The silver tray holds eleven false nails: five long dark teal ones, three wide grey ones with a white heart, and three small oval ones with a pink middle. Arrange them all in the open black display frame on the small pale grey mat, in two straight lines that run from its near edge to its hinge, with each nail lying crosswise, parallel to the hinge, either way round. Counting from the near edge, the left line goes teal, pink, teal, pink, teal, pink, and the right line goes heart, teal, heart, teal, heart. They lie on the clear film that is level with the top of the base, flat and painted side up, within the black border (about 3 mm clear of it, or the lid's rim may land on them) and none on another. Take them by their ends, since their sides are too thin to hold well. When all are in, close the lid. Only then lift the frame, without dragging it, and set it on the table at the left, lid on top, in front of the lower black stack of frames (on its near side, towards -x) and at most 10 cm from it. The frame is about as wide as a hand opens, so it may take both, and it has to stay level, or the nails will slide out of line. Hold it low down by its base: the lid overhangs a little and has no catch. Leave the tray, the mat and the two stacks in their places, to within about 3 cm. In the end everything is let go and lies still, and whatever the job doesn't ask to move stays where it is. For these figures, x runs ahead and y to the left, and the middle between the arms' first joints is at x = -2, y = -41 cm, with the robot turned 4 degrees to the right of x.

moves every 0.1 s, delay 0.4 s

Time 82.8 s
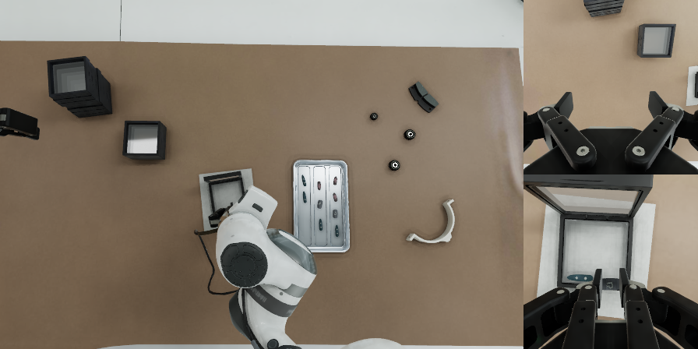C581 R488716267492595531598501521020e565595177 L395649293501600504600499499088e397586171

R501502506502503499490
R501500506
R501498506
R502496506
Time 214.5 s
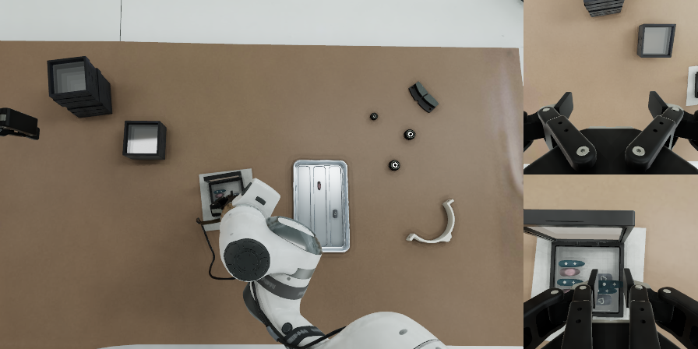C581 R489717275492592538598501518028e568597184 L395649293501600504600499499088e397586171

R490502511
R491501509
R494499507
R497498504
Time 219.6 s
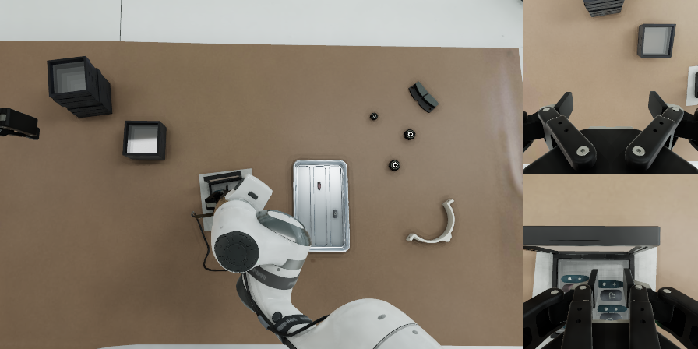C581 R486721278493592539599500517028e565601187 L395649293501600504600499499088e397586171

R501499499500500500514
R501499499500500500507
R501498499500500500507
R501497499
R501495499
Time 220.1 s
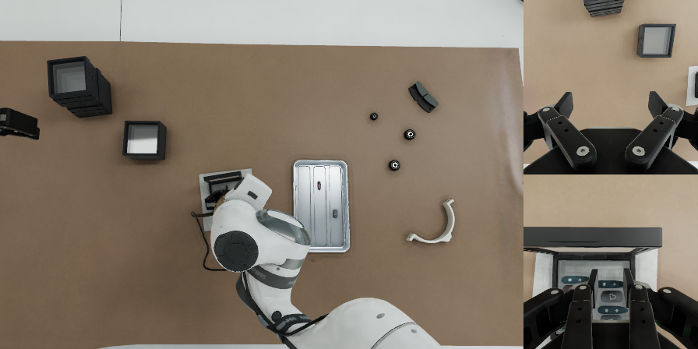C581 R486721278493592539599500517028e564601187 L395649293501600504600499499088e397586171

R501493499
R503488498
R505483496500498500500
R512479492499495499500
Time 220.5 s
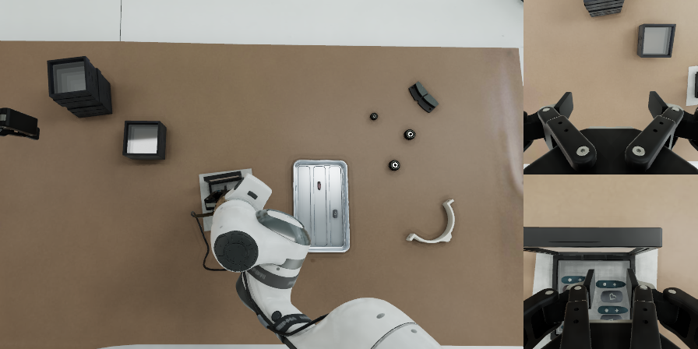C581 R486721278493592539599501517035e564601187 L395649293501600504600499499088e397586171

R518477488498492499500
R527478481496488499500
R534481474494486499500
R540485468491482498500
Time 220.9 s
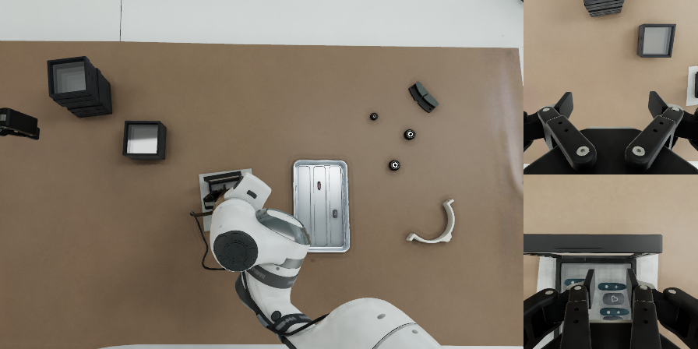C581 R486719279492591540598501518035e566600187 L395649293501600504600499499088e397586171

R544487466490479498500
R547490466489476497500
R549492468489475496500
R550494470489474495500
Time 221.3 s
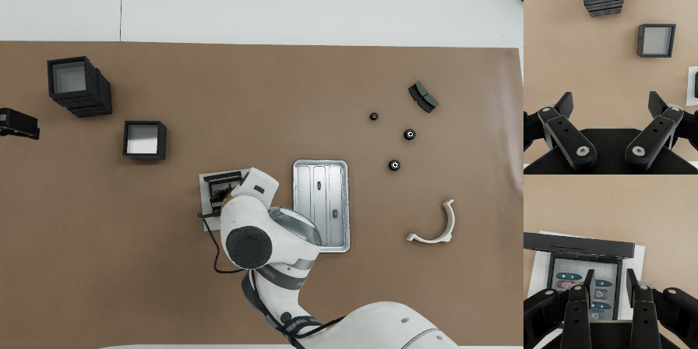C581 R492715278490593536595499530035e571597185 L395649293501600504600499499088e397586171

R549495471489474494500
R547495473491474494500
R546494474493474495500
R545494475495474497500
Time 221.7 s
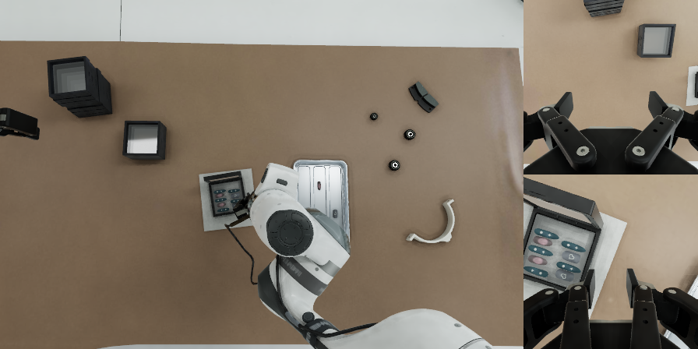C581 R504714274486596523585500553035e579592183 L395649293501600504600499499088e397586171

R545494475497474499500
R546494476499474501500
R547494476500474503500
R547494477501475504500
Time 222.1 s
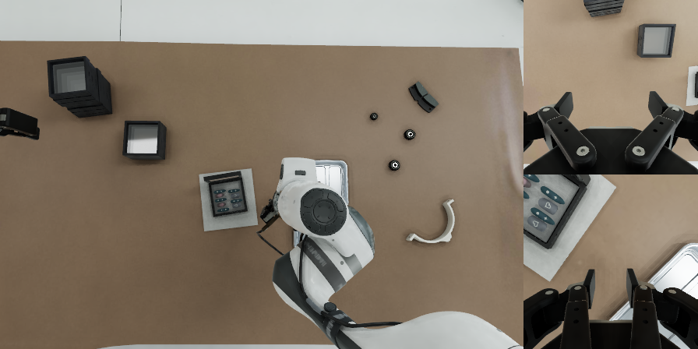C581 R517714271488598513568499573035e584590181 L395649293501600504600499499088e397586171

R547494478502475505500
R545496478503475506500
R543498479503476506500
R539501479502478504500
